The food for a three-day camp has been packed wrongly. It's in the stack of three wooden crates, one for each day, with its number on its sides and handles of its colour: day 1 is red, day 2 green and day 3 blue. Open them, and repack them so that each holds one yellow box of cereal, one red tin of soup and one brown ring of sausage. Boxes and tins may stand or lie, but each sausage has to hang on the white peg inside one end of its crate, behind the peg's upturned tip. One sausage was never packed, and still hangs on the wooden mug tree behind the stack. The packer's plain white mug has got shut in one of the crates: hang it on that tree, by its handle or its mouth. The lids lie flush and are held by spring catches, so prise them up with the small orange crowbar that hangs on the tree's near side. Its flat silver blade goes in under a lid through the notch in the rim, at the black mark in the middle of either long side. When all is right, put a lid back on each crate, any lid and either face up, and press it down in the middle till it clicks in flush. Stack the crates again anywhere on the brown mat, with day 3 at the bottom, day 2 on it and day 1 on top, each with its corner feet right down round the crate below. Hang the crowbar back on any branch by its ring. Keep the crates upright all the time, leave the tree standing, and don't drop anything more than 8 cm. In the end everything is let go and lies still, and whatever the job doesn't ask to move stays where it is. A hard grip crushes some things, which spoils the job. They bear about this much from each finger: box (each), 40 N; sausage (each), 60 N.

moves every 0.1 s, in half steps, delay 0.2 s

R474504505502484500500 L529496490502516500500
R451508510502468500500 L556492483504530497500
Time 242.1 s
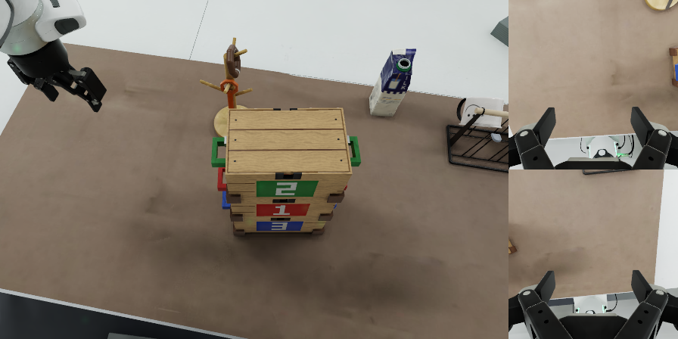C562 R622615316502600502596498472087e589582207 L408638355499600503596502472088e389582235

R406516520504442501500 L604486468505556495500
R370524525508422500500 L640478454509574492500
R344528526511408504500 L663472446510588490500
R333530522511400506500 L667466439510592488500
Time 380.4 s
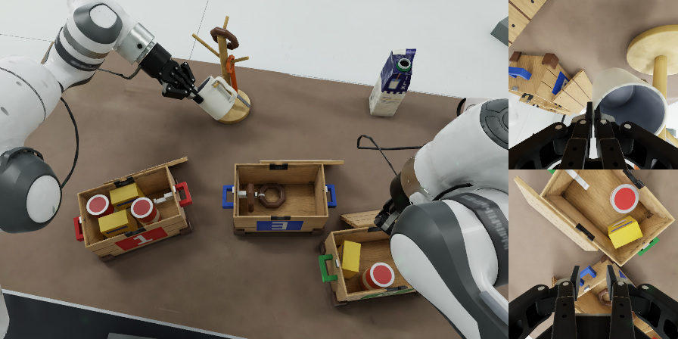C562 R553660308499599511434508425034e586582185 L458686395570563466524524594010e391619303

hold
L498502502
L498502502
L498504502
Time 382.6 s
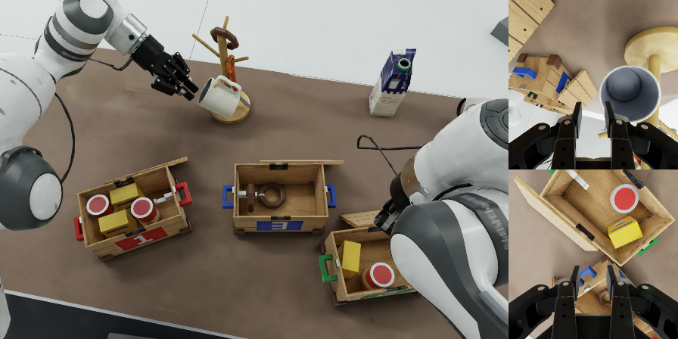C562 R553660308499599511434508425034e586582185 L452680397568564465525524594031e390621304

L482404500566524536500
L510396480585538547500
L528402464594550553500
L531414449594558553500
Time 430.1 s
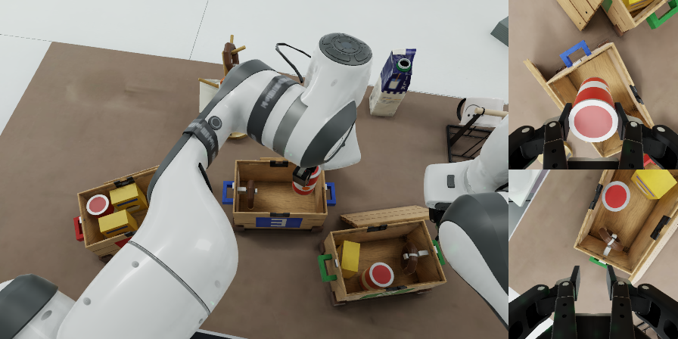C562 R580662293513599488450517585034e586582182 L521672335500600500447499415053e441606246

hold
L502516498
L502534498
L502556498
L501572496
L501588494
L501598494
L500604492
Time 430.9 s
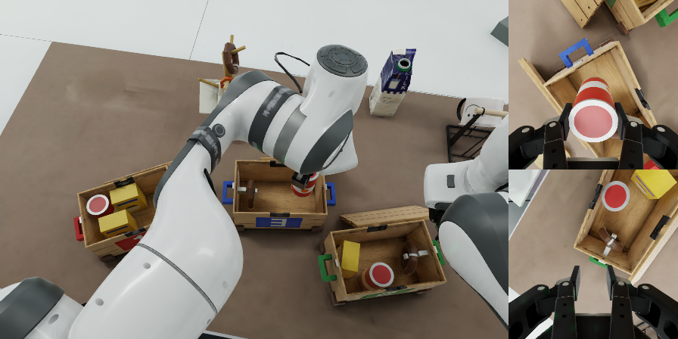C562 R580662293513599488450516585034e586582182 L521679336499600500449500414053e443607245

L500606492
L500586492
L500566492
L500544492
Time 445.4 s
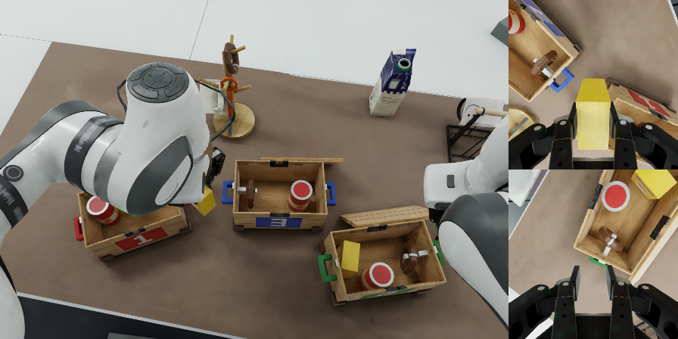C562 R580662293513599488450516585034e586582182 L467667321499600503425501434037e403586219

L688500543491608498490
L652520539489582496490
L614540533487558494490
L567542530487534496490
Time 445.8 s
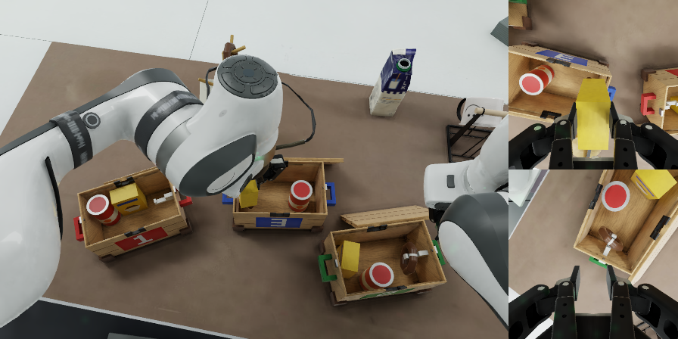C562 R580662293513599488450516585034e586582182 L491665324498600505402499483037e401585242

L535532524491518498490
L518514519498510498490
L511502516502506500490
L509500515502506502490
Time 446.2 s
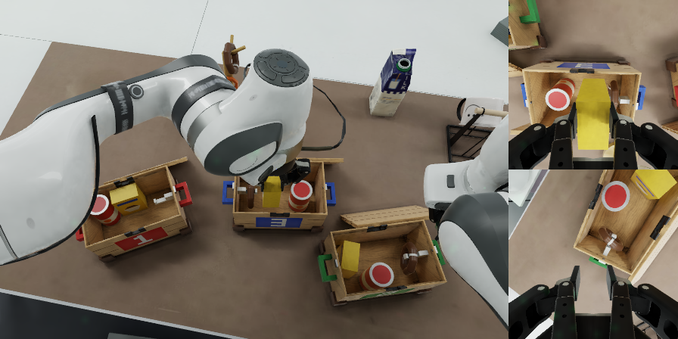C562 R580662293513599488450516585034e586582182 L501671326501600499400501500037e401588260

L507500515
L506504511
L505506507
L507508505
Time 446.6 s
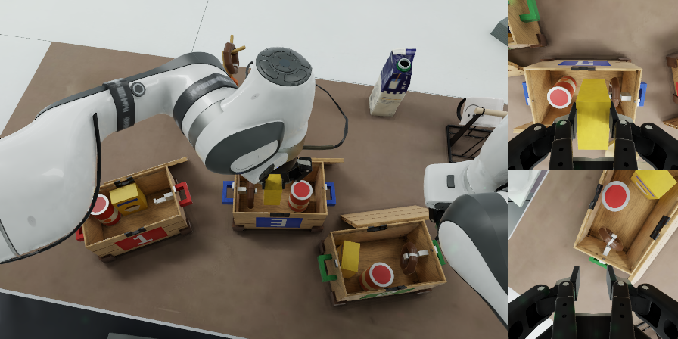C562 R580662293513599488450516585034e586582182 L501670327500600501400500502037e402588261

L505508503
L504504501
hold
hold
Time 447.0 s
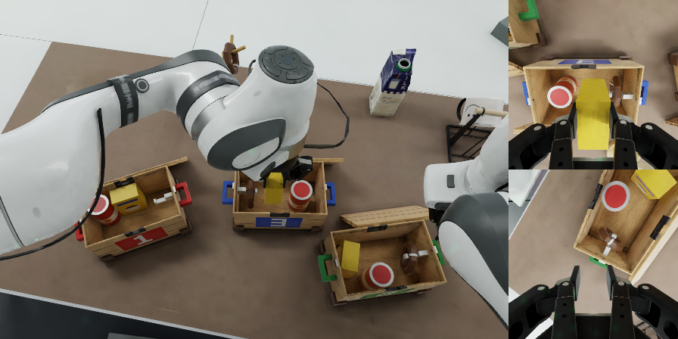C562 R580662293513599488450516585034e586582182 L502671328500600500400500503037e402589263

L497496496
L497496496
L496498499
L496498499
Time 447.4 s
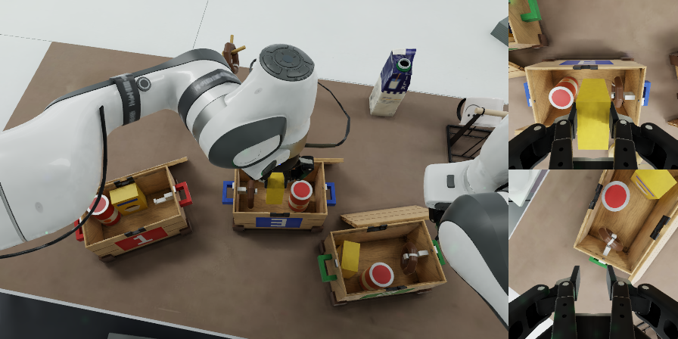C562 R580662293513599488450516585034e586582182 L503671328500600499400501504037e402590264

L494498501
L494498501
L494498501
L494516501
L494532499
L494556499
L498574500
L500594502
L504608501
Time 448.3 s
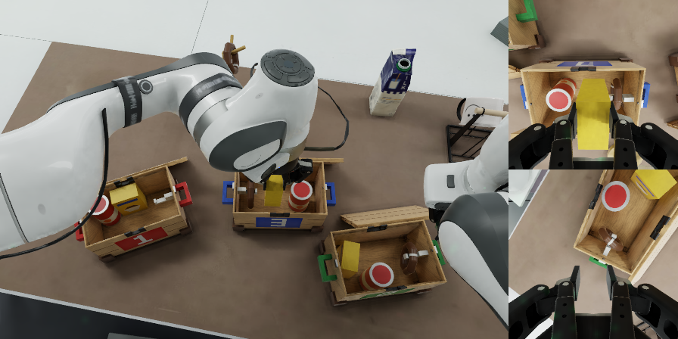C562 R580662293513599488450516585034e586582182 L502674328499600499400499503037e402590264

L508618500
L512622500
L514604499
L514584497
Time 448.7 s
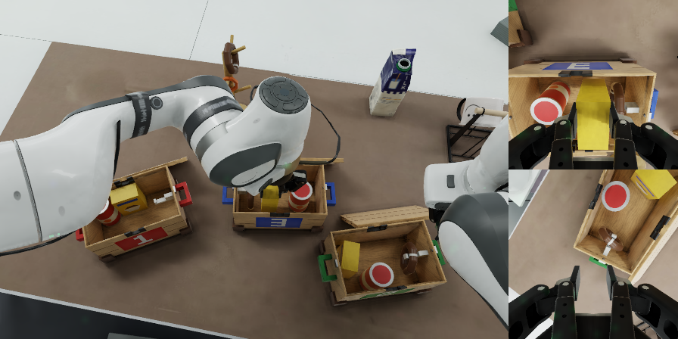C562 R580662293513599488450516585034e586582182 L500686328498600501400498503037e402591266

L514560497
L512546500
L512532500
L510524498
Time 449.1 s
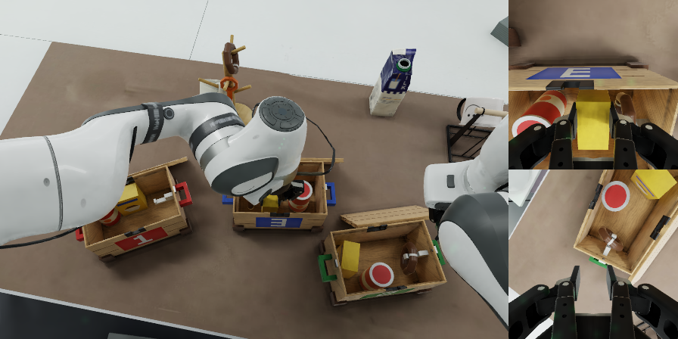C562 R580662293513599488450516585034e586582182 L501697328498600500400498503037e403593271

L510520498
L510518498
L510518498
L510518498
L508518498
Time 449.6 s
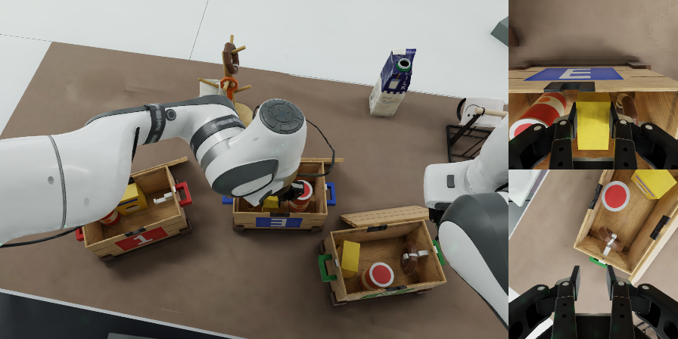C562 R580662293513599488450516585034e586582182 L501698328499600500400499503037e403594272

L506514499
L504508499
hold
hold
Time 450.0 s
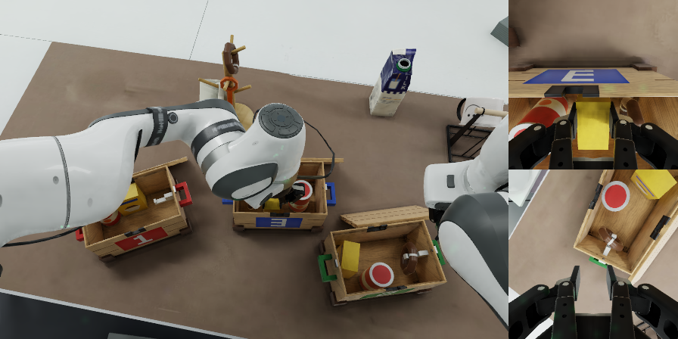C562 R580662293513599488450516585034e586582182 L502700328500600500400500503037e403594272

hold
L502500502500500500514
L502500500500500500514
L500500500500500500514
L500500500500500500511
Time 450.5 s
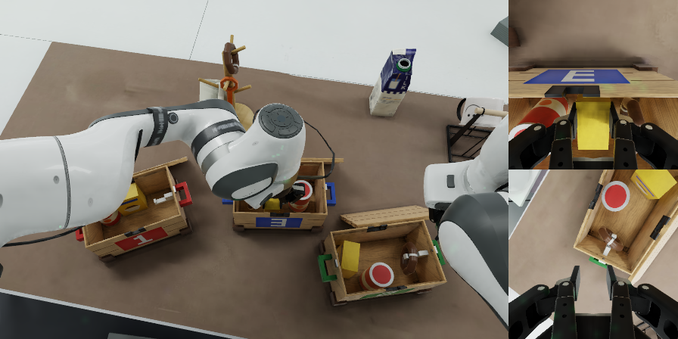C562 R580662293513599488450516585034e586582182 L502701328500600500400500503039e403594273

hold
hold
hold
hold
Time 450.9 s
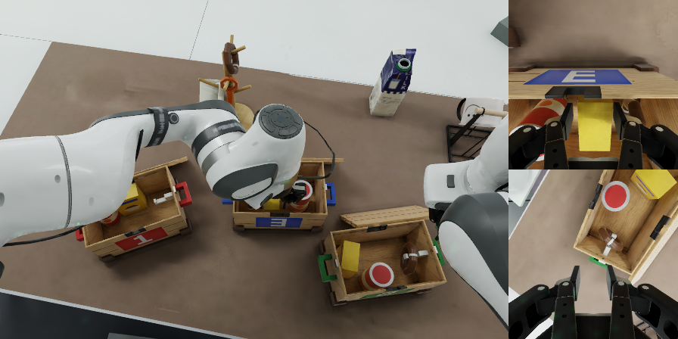C562 R580662293513599488450516585034e586582182 L502701328500600500400500503051e403594273

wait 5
L498476500
L498454500
L498422500
L493396497500498502500
L481382518492464502500
L470380536486428501500
L461392561480396500500
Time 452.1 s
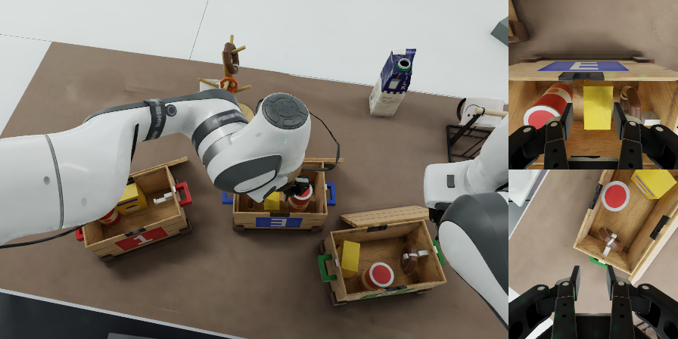C562 R580662293513599488450516585034e586582182 L503692330500600502400500501051e403593271

L462408575475380497500
L467420580472374493500
L477428580471370489500
L485432578471370485500
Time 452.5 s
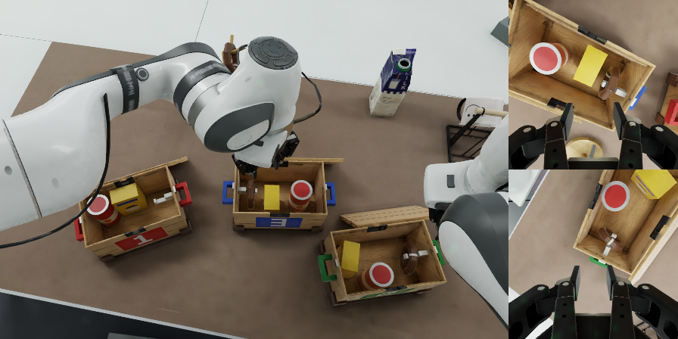C562 R580662293513599488450516585034e586582182 L496676341499600498413498451051e402592270

L491434577470370483500
L491432579472370481500
L489430582475370478500
L489426582479370476500
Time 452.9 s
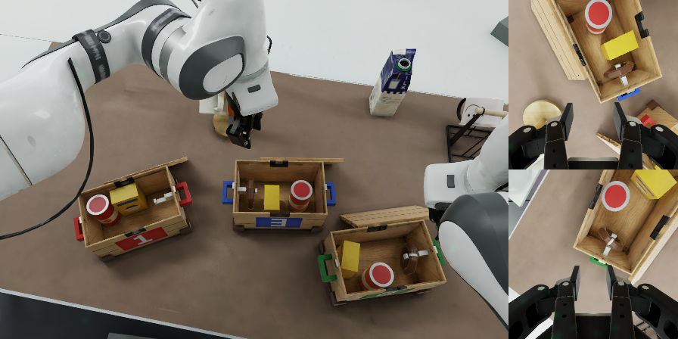C562 R580662293513599488450516585034e586582182 L490665356508599493464496407051e401594274

L487424582482372473500
L486424586488372472500
L482422585492370471500
L476420584497370472500
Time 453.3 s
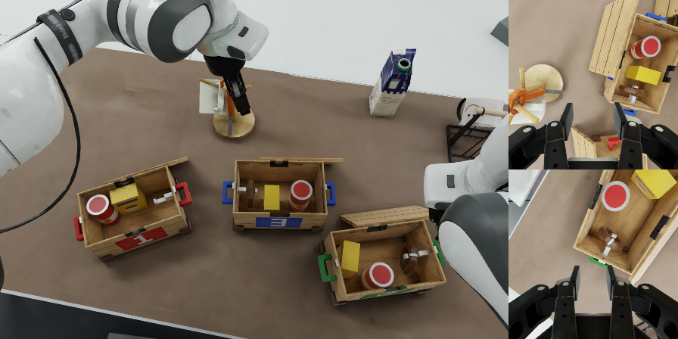C562 R580662293513599488450516585034e586582182 L485655371521598497532490406051e399595276

L473418581499370472500
L472430577501374473500
L472446575503378475500
L479494551503414485500
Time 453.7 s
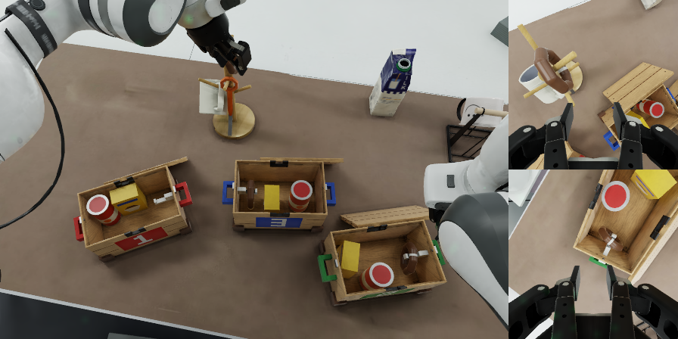C562 R580662293513599488450516585034e586582182 L481644387529594516583483447051e398594275

L487536527502448491500
L493546507499476496500
L491538498500490498500
L491520494
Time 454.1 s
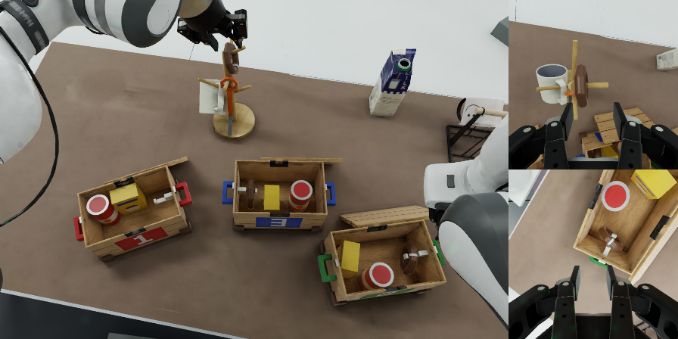C562 R580662293513599488450516585034e586582182 L479640395527591530596475487051e399593273

L491510494
L492506491
L492506489
L492506489
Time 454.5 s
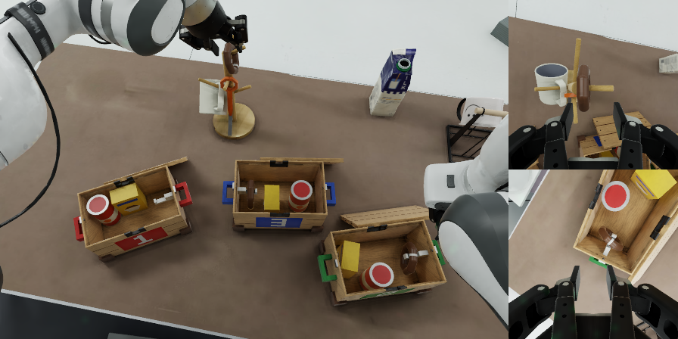C562 R580662293513599488450516585034e586582182 L479643396527591531596475490051e399593273

L494502491
L497500493
L499500496
hold
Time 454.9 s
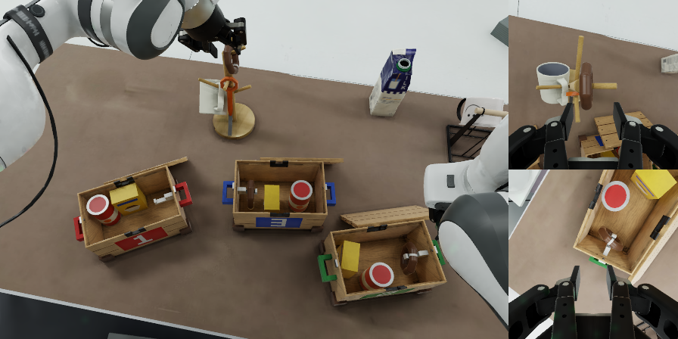C562 R580662293513599488450516585034e586582182 L478644395526591531596475490051e399593272

hold
hold
hold
hold
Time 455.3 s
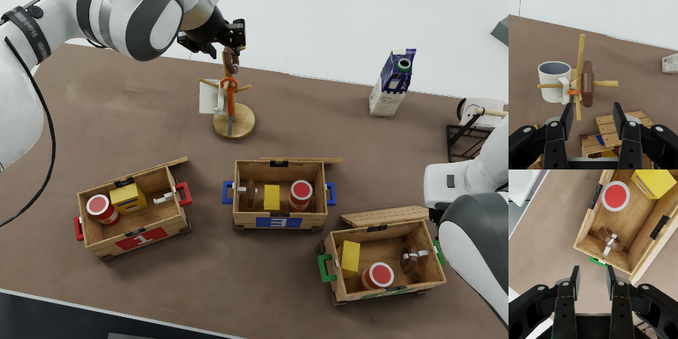C562 R580662293513599488450516585034e586582182 L477644395526591532597476491051e398592271

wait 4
L502500502498500498487
L502500502498500500487
L502500502498500500487
hold
hold
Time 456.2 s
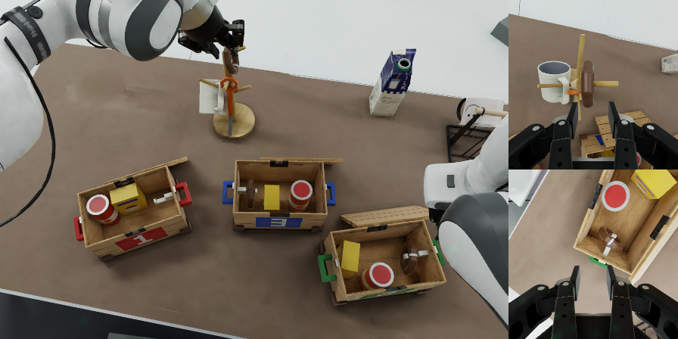C562 R580662293513599488450516585034e586582182 L477644395526591531596475491039e398592271

hold
hold
L502498502
L504498501
L504498501
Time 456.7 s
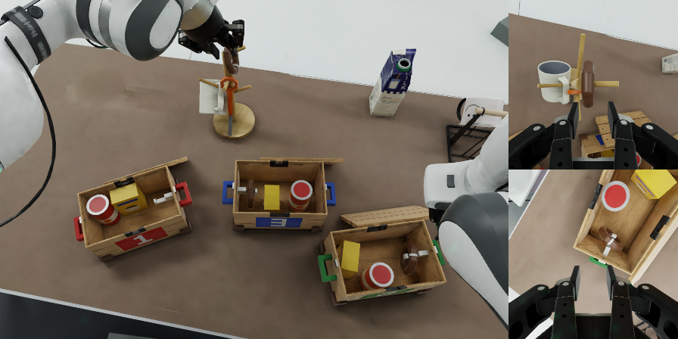C562 R580662293513599488450516585034e586582182 L477644395526591531596475491038e398592271

hold
L502516500502502500500
L500532500
L500544500
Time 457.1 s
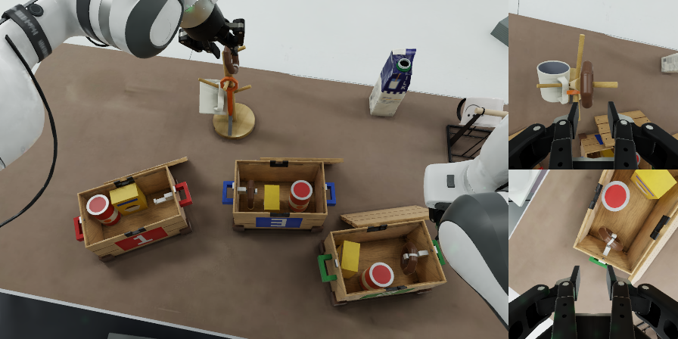C562 R580662293513599488450516585034e586582182 L478644395526592530596475491038e399593272

L500554500
L498552498
L495548497
L493532495
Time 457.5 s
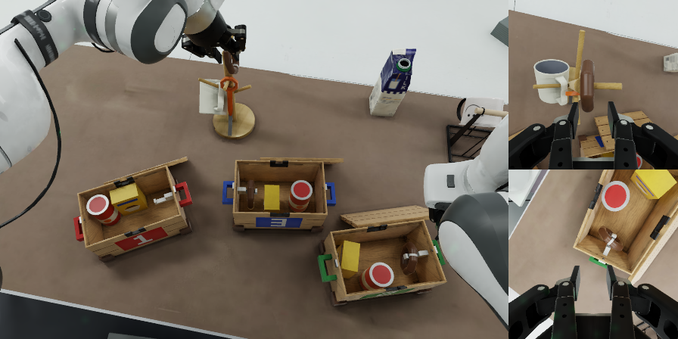C562 R580662293513599488450516585034e586582182 L478649395527592529596475491038e399593273

L491518496
L491508496
L491504496
L491504496
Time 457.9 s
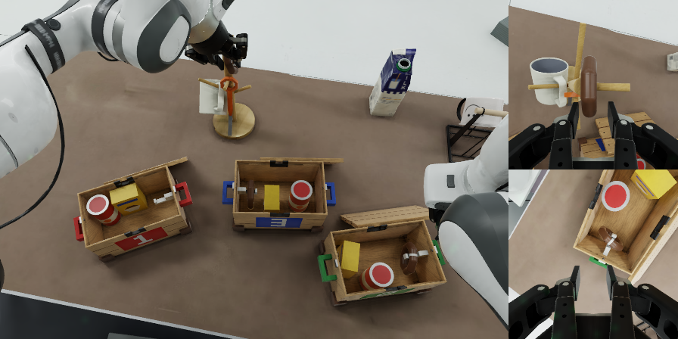C562 R580662293513599488450516585034e586582182 L479654395527592529596475491038e399594274

L491504496
L489504494
L488502492
L486498492
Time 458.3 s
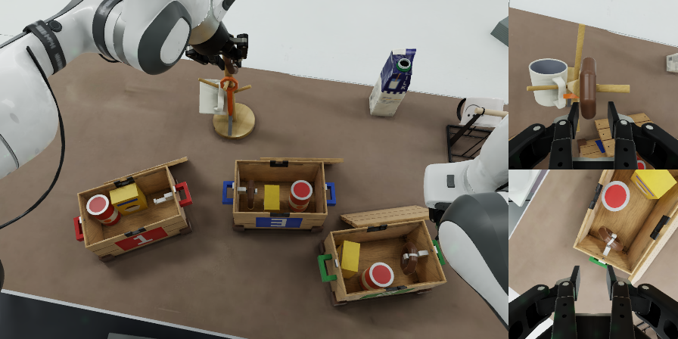C562 R580662293513599488450516585034e586582182 L479654396528591530596474491038e399594274

L489494494
L491494496
L498496498
L500500500
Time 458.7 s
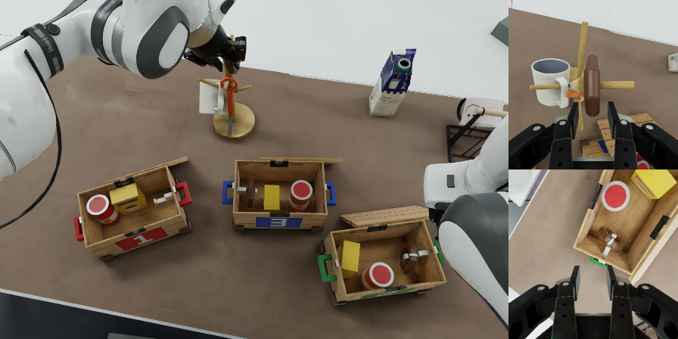C562 R580662293513599488450516585034e586582182 L478654395527591531596475490038e398593272

L502504502
L504504501
L505502503
L505500503
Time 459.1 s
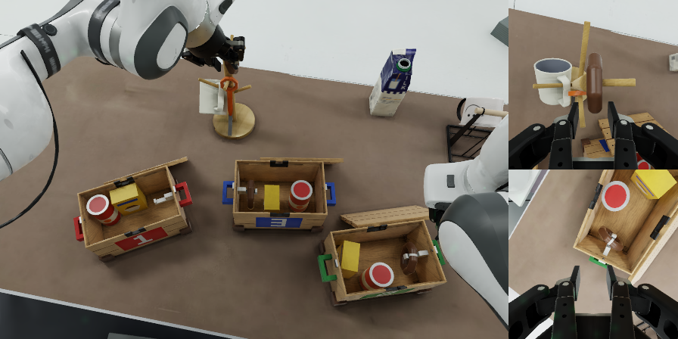C562 R580662293513599488450516585034e586582182 L477654395526591531596476490038e398592271

L505500503
L505500503
L505500503
L505500503
L505500503500500498463
L505500503500500498463
L503500504500500498463
L503500504500500498477
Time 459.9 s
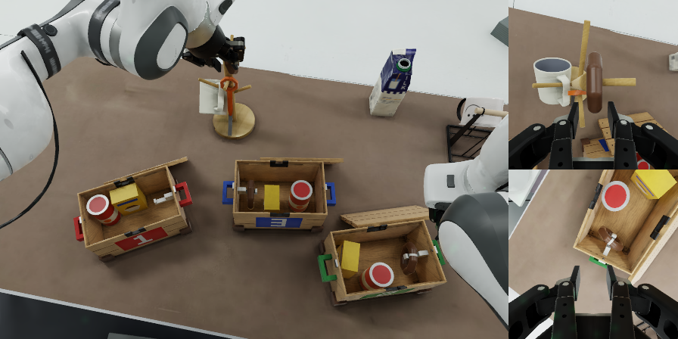C562 R580662293513599488450516585034e586582182 L477654394527591531596475490038e398592271

L503500504500500498483
L501500504500500500484
L501500504500502500484
L501500504
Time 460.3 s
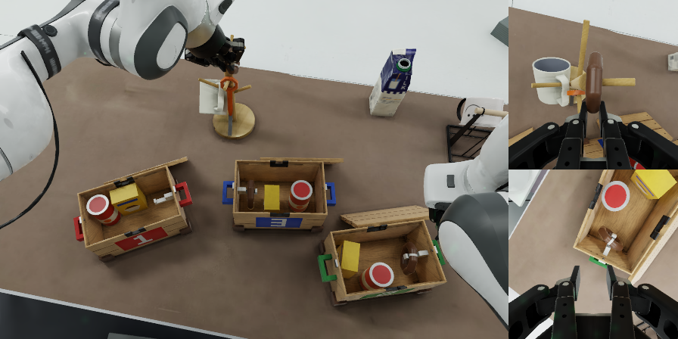C562 R580662293513599488450516585034e586582182 L478654394527591531596475490017e398592271

L501500504
hold
hold
hold
hold
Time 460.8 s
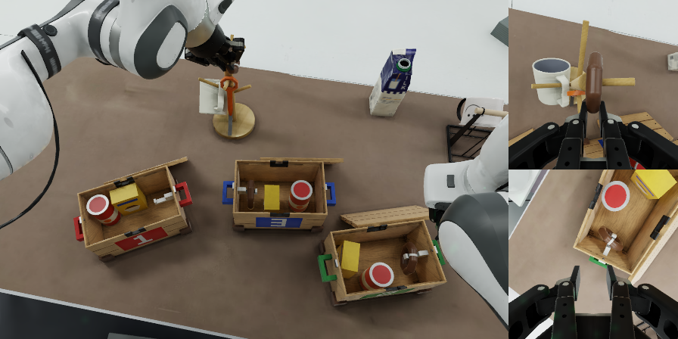C562 R580662293513599488450516585034e586582182 L478654395527591531596475490017e398592272

hold
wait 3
L515486495
L531468494
L557452491
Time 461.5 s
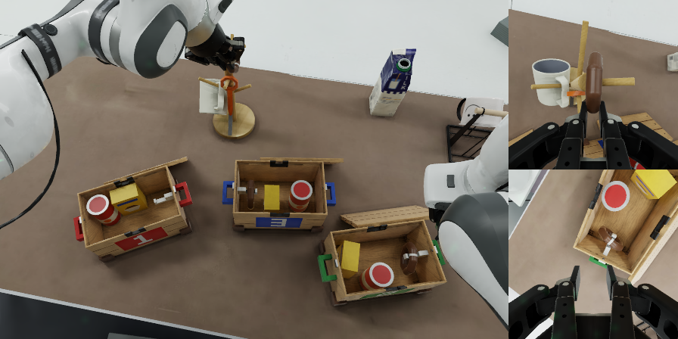C562 R580662293513599488450516585034e586582182 L478654395528591531596474489017e398593272

L577440489
L586436479498496502490
L586436471499494504490
L525458438493492507490
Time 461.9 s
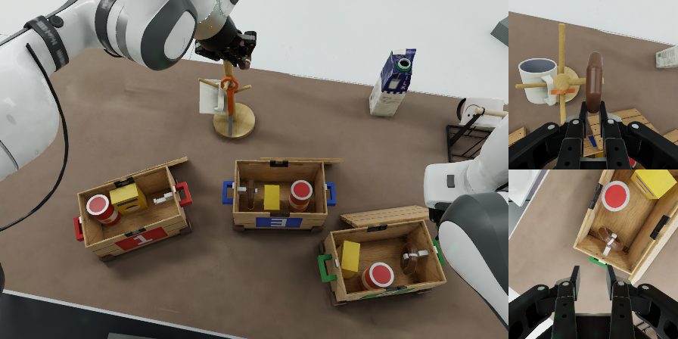C562 R580662293513599488450516585034e586582182 L486648393530591529595472488017e400594273

L465480407488492511490
L410500381484492513490
L378508355482490512490
L360520338482492512490
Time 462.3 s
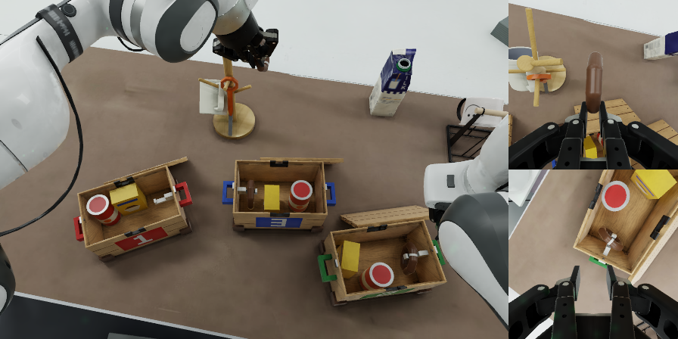C562 R580662293513599488450516585034e586582182 L494643385530592524595472489017e402594272

L352530327484492513490
L348542328484490513490
L349550330484488511490
L346556337483486509490
